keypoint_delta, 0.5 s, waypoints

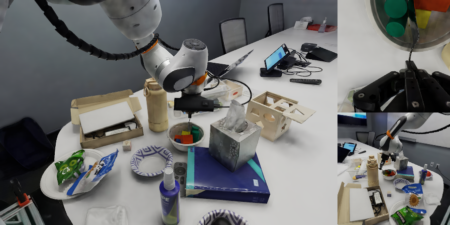R 74 463 715, 1 94 33, -100 -3 10, 2. Camera 552, -2 53 85, 100 4 0

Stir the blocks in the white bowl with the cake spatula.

R512504503517502481528503489
